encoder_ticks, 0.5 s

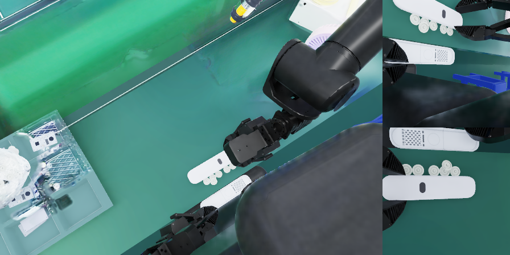R joints 90 -128 -62 -150 -80 51 -20, 174 -64 16, 2 41 -91, 100 -4 1, 35. L joints 62 48 -1 -150 -14 14 -48, 78 67 9, -1 -77 -64, -100 1 0, 1. Camera 166 73 739, 17 -11 -98, -54 -84 0
3072,589,1340,344,1136,2628,1815,35,2758,2591,2036,345,1885,2202,1498,1

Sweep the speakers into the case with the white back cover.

3107,574,1359,294,1107,2633,1719,29,2759,2591,2036,345,1884,2201,1499,0
